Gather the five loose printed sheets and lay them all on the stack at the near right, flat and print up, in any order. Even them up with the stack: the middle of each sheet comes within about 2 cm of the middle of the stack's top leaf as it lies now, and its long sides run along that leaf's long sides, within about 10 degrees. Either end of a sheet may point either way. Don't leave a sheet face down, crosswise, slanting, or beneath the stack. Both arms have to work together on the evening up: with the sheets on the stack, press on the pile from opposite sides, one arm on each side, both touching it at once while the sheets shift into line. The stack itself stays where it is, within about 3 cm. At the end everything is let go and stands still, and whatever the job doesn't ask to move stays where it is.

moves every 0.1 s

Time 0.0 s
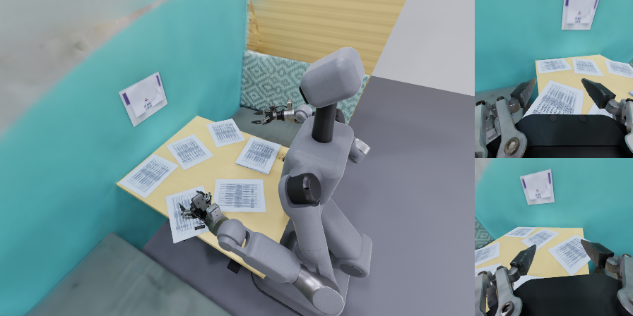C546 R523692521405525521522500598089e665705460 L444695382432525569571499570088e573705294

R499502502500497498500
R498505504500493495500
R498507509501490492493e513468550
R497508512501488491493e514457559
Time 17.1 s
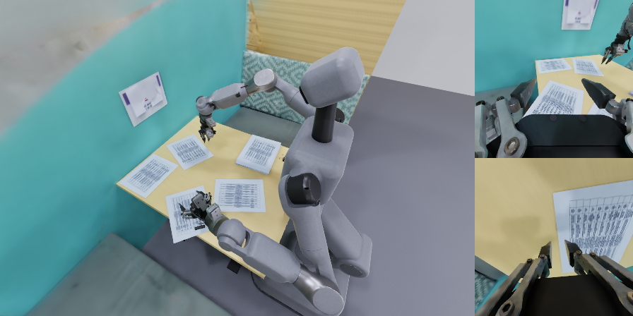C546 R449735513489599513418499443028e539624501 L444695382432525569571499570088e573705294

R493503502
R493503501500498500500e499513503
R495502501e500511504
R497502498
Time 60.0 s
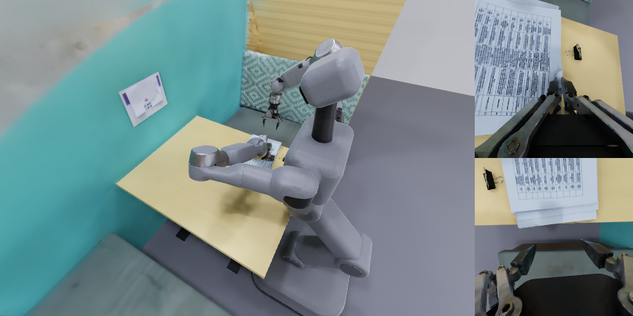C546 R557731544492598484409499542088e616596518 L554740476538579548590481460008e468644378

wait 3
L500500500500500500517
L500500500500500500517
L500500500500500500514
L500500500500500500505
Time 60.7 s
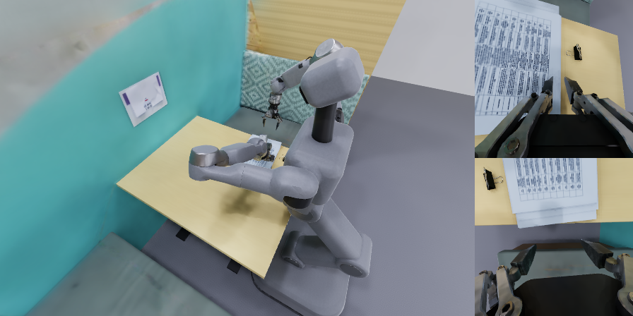C546 R557731544492598484409499542088e616596518 L554740476538579548590481460024e468644378

hold
hold
hold
L496494498
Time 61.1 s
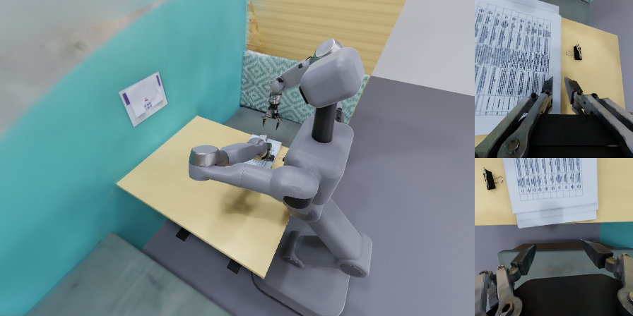C546 R557731544492598484409499542088e616596518 L554740476538579548590481460024e468643378

L493488496
L485483492499501503518
L481481489498501505518e500466490
L475483487498501506530e501460488
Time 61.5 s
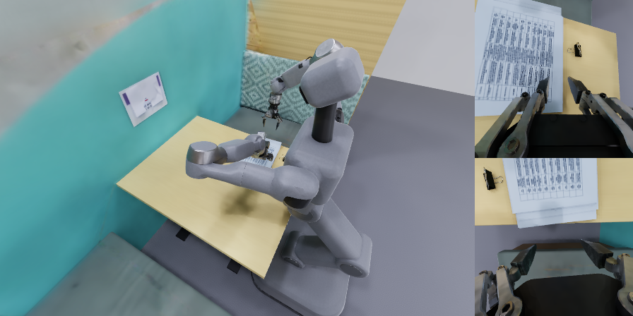C546 R557731544492598484409499542088e616596518 L548734472535581546590484459041e468634374

L470487483498501507521
L468492481497500507531
L469493481497501507521e505466484
L469496481498501507526e508463487
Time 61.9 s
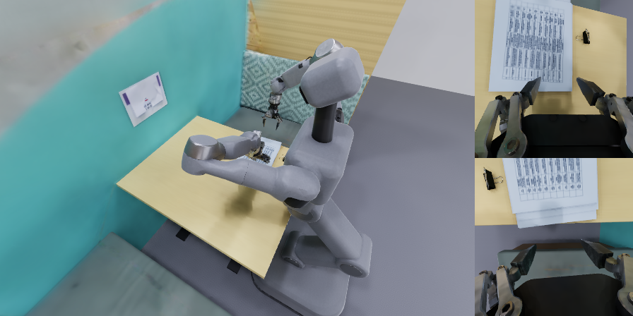C546 R557731544492598484409499542088e616596518 L538731465529586543591489459072e468623368

L466497481498500507517
L480500488498500504511
L483501490498500504500e508477498
L481502488498501504500e511473500
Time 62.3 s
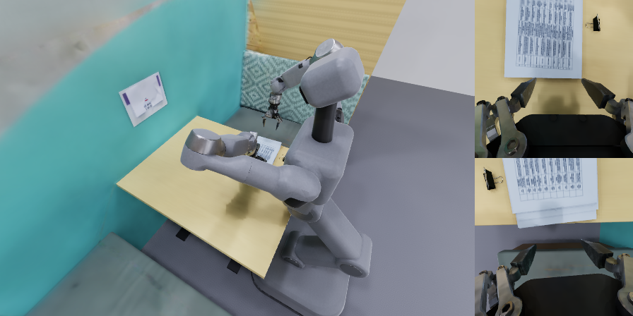C546 R557731544492598484409499542088e616596518 L528731459523589540591496459088e471613365

L478501488498500505500
L487501493
L491501494
L490502494499500502500e508484503
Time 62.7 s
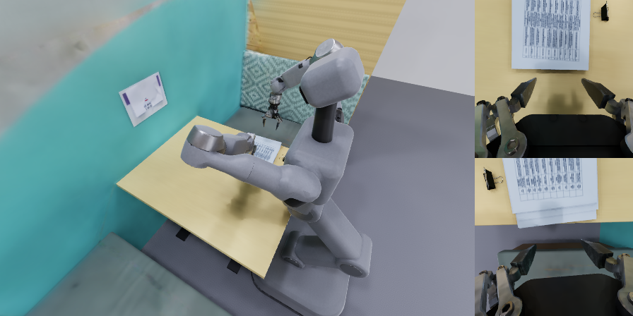C546 R557731544492598484409499542088e616596518 L523731457520590539591498459088e473609363

L490503494e510481506
L491502495499501503500
L492502495
L494501496
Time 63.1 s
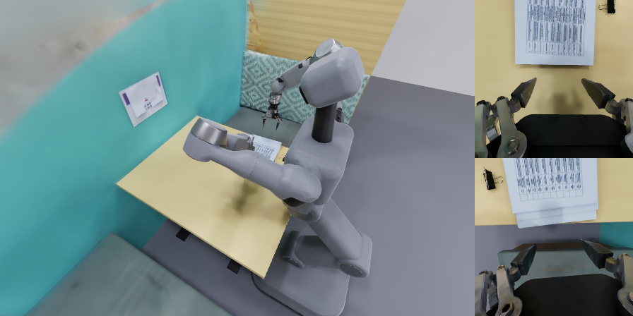C546 R557731544492598484409499542088e616596518 L519732455517591538591500458088e476603365

L493502495499500501500
L493502495e505492503
L495501497e505492503
L497500499
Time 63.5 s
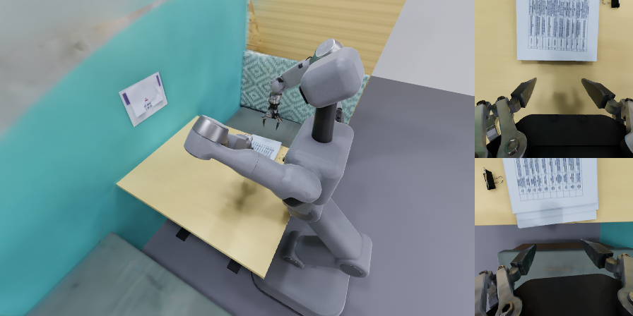C546 R557731544492598484409499542088e616596518 L517732453516591537591501458088e477601365

hold
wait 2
R499507498 L501507503
R498515496 L502515505500500501500
R497523492 L503524506
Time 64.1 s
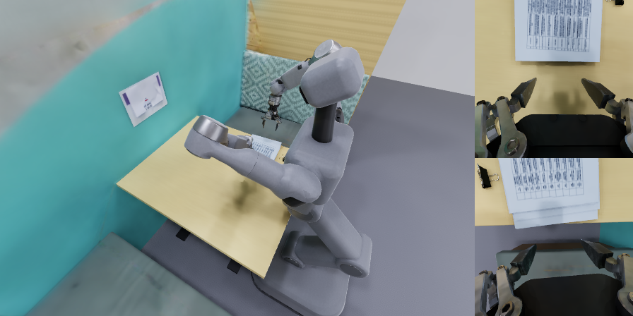C546 R556735544491598485409498542088e615597519 L518736455515591537591502458088e476604368

R497527490 L503527507
R498526489 L503527507
R498525490 L503525507e489530509
R497519490 L503519507e490528505
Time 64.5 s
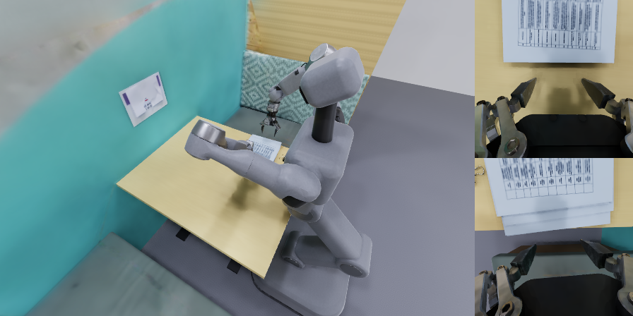C546 R555744540491598485409499542088e613602522 L519746457515592537591502458088e473612374

R498514490e500510505 L504513508
R496508489e502506503 L504507511
R495505487 L505505512
R495502489 L504502510e498511505
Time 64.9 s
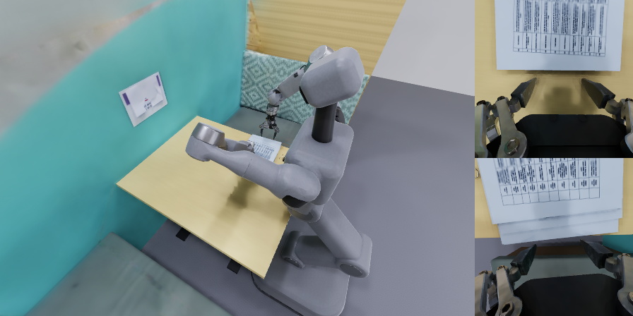C546 R554747537491598485409499542088e612605523 L520749461516592537591502458088e473617377

R496501491 L503501508e497511501
R496500492 L503500508
R497500492 L502499508
R497500492 L503500507
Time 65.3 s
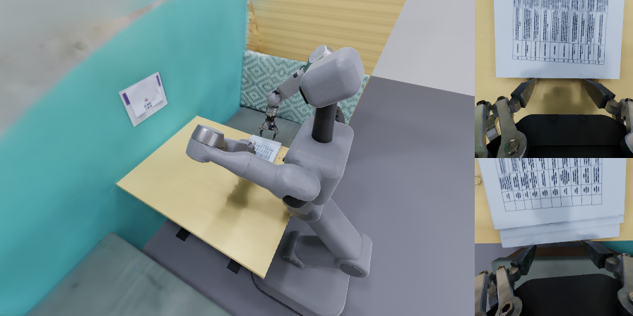C546 R553748534492598484409499542088e612604523 L522749463515592537591502458088e472619378

R496500493 L503500507
R496500493 L503500506
R497500492 L502500507
R497500492 L503501507
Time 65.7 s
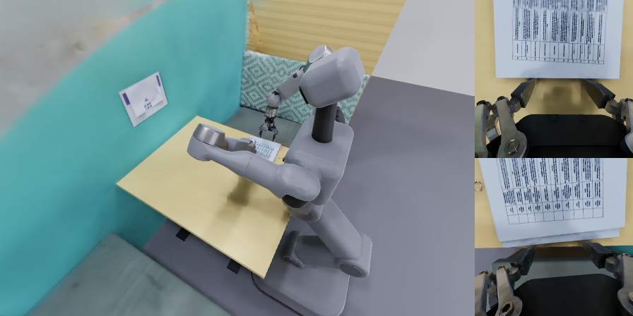C546 R552748532492598484409499542088e611604523 L523749466515592537591502458088e473620380

R496499492 L503500507e499507503
R497500495 L502500504e498507500
R499500497 L501500502
hold
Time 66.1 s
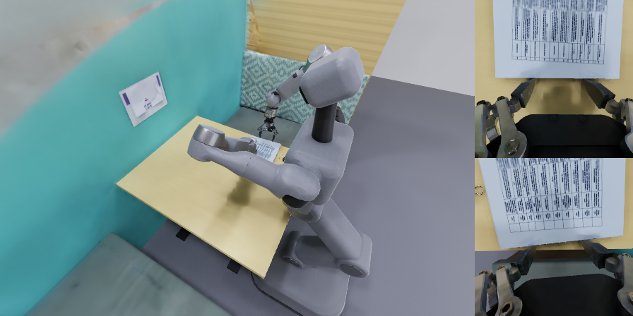C546 R551748530492598484409499542088e611604523 L524749467516592537591501458088e472621381

hold
hold
hold
hold
